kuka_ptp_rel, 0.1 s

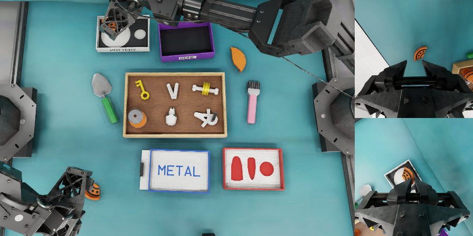R joints -23 57 -49 -8 52 13, 285 153 50, 29 40 -87, 84 -54 3, 4. L joints -39 4 35 -1 51 157, -198 222 56, -1 0 -100, 96 -27 -1, 49. Camera -128 -3 673, 20 0 -98, -2 -100 0

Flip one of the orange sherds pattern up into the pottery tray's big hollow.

R: PTP_REL {A1 -0.01, A2 0.11, A3 0.18, A4 -0.08, A5 -0.35, A6 0.00}
R: GRIP(0.0)
L: GRIP(50.4)
